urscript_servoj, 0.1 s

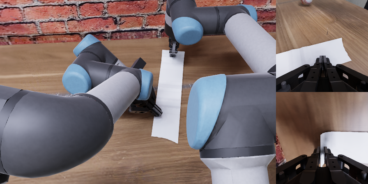R joints -182 -29 46 -114 -91 102, 884 -159 44, 13 -3 -99, -96 25 -14, 8. L joints -201 -37 73 -111 -141 109, 646 -61 28, -43 -66 -61, -84 54 0, 1. Camera 93 60 799, 63 -8 -77, -12 -99 0
servoj([-3.1834, -0.5097, 0.7955, -1.9947, -1.5960, 1.7845]) # right
rq_move(231) # right
servoj([-3.5038, -0.6454, 1.2719, -1.9417, -2.4541, 1.9001]) # left
rq_move(252) # left

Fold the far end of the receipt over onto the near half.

servoj([-3.1822, -0.5141, 0.7979, -1.9957, -1.5962, 1.7850]) # right
rq_move(255) # right
servoj([-3.5035, -0.6224, 1.2127, -1.9098, -2.4537, 1.8990]) # left
rq_move(255) # left
